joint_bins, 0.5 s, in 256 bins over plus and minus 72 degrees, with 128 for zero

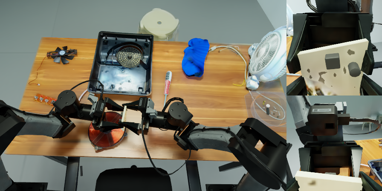R joints 48 107 43 63 -34 0, 246 14 172, 14 99 -2, 99 -14 -2, 63. L joints -38 114 43 69 60 0, 246 26 144, -13 -99 -1, -99 13 2, 62. Camera -1 -29 818, 45 -3 -89, 1 -100 4

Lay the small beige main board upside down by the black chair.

128 128 128 127 127 128 58 128 129 128 131 128 127 218
